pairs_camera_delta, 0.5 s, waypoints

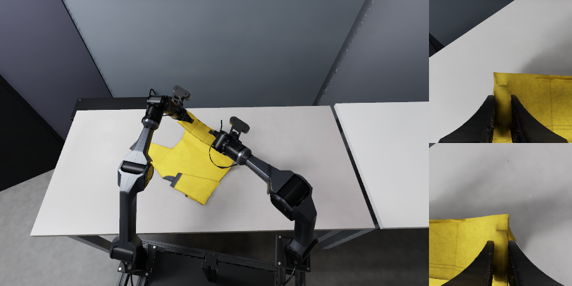R 80 3 973, 23 0 97, 81 56 -19, 12. L -136 -128 1068, 28 5 96, 81 53 -27, 12. Camera 1013, -1 -54 -84

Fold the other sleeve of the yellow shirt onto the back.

R: position x=+36 y=-12 z=+78 rotation rx=-6.0 ry=+5.7 rz=-2.9 grip=-12 | L: position x=+40 y=-6 z=+78 rotation rx=+9.9 ry=-8.4 rz=+4.6 grip=-12
